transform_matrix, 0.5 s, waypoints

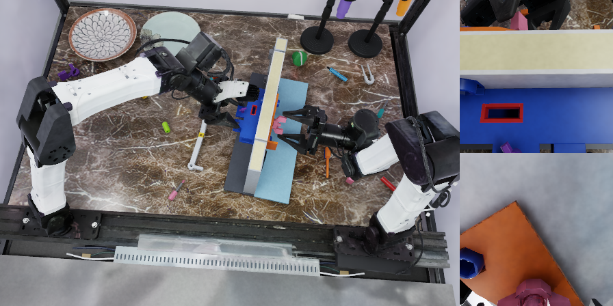R 258 -155 141, 16 99 -2, -49 7 -87, 63. L 268 -32 164, -10 -70 -71, -99 15 0, 59. Camera -156 -26 926, 39 1 -92, 6 -100 2
right matrix: 0.856 -0.491 0.162 0.258 -0.148 0.067 0.987 -0.155 -0.495 -0.869 -0.015 0.141; gripper: 0.063
left matrix: -0.106 -0.989 -0.105 0.268 -0.701 0.149 -0.697 -0.032 0.705 0.000 -0.709 0.164; gripper: 0.059

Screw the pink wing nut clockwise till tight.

right matrix: 0.876 -0.461 0.141 0.253 -0.124 0.068 0.990 -0.155 -0.466 -0.885 0.003 0.145; gripper: 0.064
left matrix: -0.112 -0.988 -0.111 0.267 -0.699 0.157 -0.697 -0.032 0.706 -0.001 -0.708 0.165; gripper: 0.047
